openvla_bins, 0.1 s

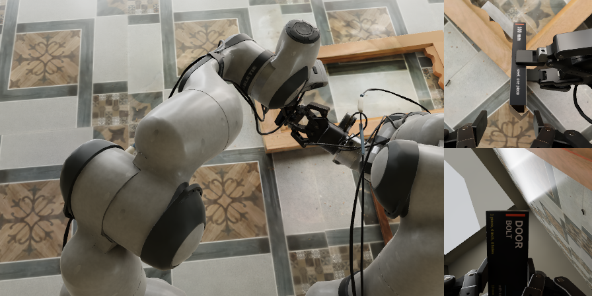R 199 -105 1123, -80 -55 23, -36 75 56, 49. L 151 -88 1064, -1 39 92, 81 54 -22, 62. Camera 1192, 1 -39 -92

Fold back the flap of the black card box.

128 128 128 128 128 128 141 126 127 128 128 128 128 178
